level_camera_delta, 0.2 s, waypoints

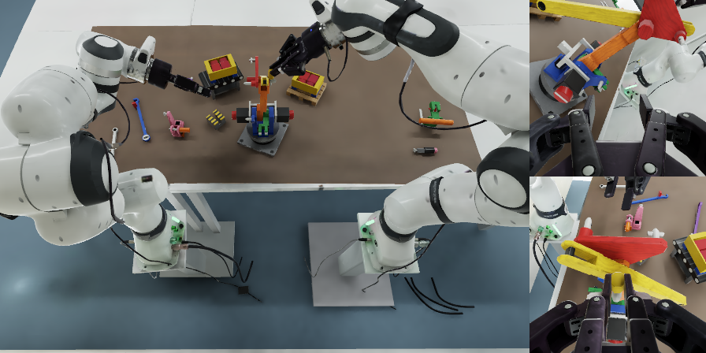R 18 646 633, -76 64 -8, -11 0 99, 15. L -186 716 612, 90 41 -16, 24 -75 -62, 50. Camera 982, -2 91 42, 100 2 0

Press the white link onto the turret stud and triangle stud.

R500500500500500500485 L460516476492495516486
